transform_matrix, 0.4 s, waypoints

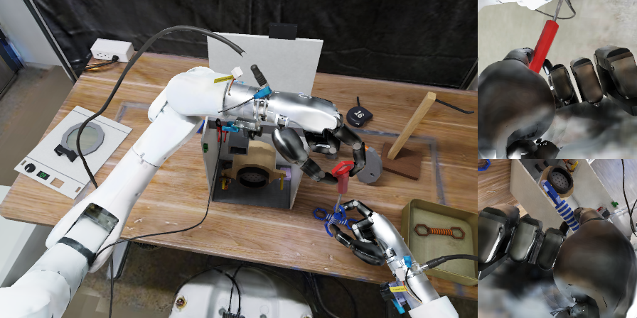R 348 -176 200, 27 95 -16, -96 28 1, 13, tips 7 -146 239, 6 -167 239, 13 -140 144, 30 -147 140, 45 -146 123. L 319 -134 433, -64 -56 -53, 49 -82 29, 15, tips -37 146 236, -38 171 235, -17 145 148, 0 152 138, 18 158 127. Camera 38 -11 887, 54 7 -84, 14 -99 0
right matrix: -0.050 -0.961 0.271 0.348 -0.151 0.276 0.949 -0.176 -0.987 0.006 -0.159 0.200; gripper: 0.013; thumb: 0.007 -0.146 0.239; index: 0.006 -0.167 0.239; middle: 0.013 -0.140 0.144; ring: 0.030 -0.147 0.140; little: 0.045 -0.146 0.123
left matrix: 0.597 0.489 -0.636 0.319 0.078 -0.824 -0.561 -0.134 -0.798 0.286 -0.530 0.433; gripper: 0.015; thumb: -0.037 0.146 0.236; index: -0.038 0.171 0.235; middle: -0.017 0.145 0.148; ring: 0.000 0.152 0.138; little: 0.018 0.158 0.127

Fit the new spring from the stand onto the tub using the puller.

right matrix: -0.044 -0.959 0.281 0.350 -0.150 0.285 0.947 -0.176 -0.988 -0.001 -0.156 0.197; gripper: 0.038; thumb: 0.007 -0.145 0.239; index: 0.006 -0.168 0.240
left matrix: 0.597 0.491 -0.635 0.319 0.079 -0.823 -0.562 -0.134 -0.799 0.286 -0.530 0.432; gripper: 0.000; index: -0.038 0.170 0.235
